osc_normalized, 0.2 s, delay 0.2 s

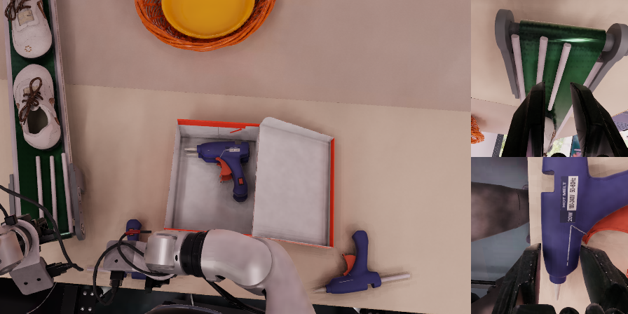R 167 123 27, -9 18 -98, 99 6 -8, 30. L 202 321 122, 38 12 -92, -42 91 -6, 18. Camera 78 -32 1002, 32 5 -95, 14 -99 0

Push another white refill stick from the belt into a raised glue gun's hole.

[0.000, 0.001, 0.001, 0.001, -0.005, -0.003, 1.00, 0.003, -0.004, 0.003, -0.010, 0.002, 0.004, 0.59]
